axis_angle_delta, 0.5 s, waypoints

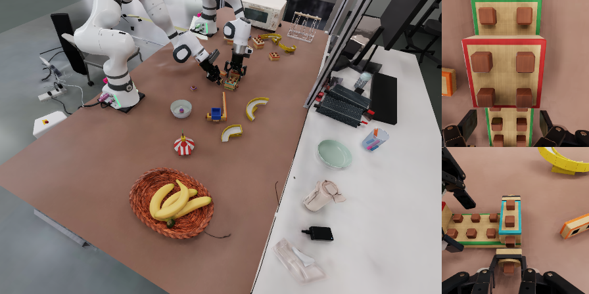R 406 -108 31, 70 5 -71, 8 -100 1, 31. L 470 -24 24, 2 -25 -97, 100 8 0, 82. Camera 851 -1151 851, -20 55 -81, 90 43 7

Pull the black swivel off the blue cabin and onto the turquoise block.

right position: 0.0 0.0 0.0; rotation: 0.02 1.00 -0.07 0.1; gripper: 0.0
left position: 0.1 -0.4 -1.0; rotation: -0.97 -0.14 -0.19 0.4; gripper: 8.1
